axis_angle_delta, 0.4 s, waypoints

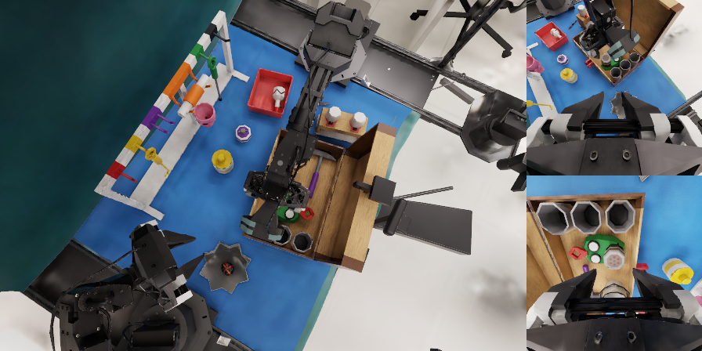R -77 56 118, 0 0 -100, 98 18 0, 65. L 1 254 281, -35 -62 -70, -87 49 0, 31. Camera -118 201 891, 12 -22 -97, -87 -49 0

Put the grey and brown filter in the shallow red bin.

right position: 0.0 0.0 -2.9; rotation: 0.97 -0.23 -0.07 0.1; gripper: 6.6
left gripper: 3.2
